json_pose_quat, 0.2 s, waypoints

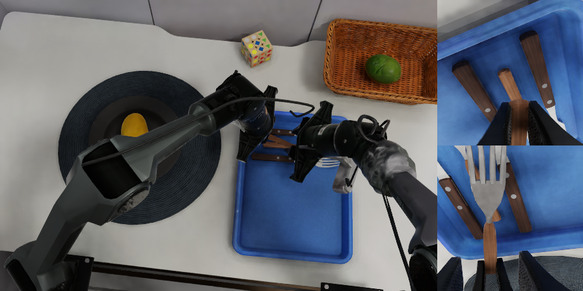R 314 -147 116, 25 31 -92, -94 30 -16, 35. L 343 -81 77, 9 -25 -96, 94 -31 17, 12. Camera 11 -20 956, 32 3 -95, 10 -99 0
{"right": {"position": [0.314, -0.147, 0.116], "rotation": [0.200, -0.591, 0.780, 0.050], "gripper": 0.035}, "left": {"position": [0.343, -0.081, 0.077], "rotation": [0.128, 0.809, 0.572, -0.037], "gripper": 0.012}}

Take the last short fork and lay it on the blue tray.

{"right": {"position": [0.316, -0.145, 0.112], "rotation": [0.200, -0.590, 0.780, 0.049], "gripper": 0.036}, "left": {"position": [0.343, -0.082, 0.077], "gripper": 0.000}}
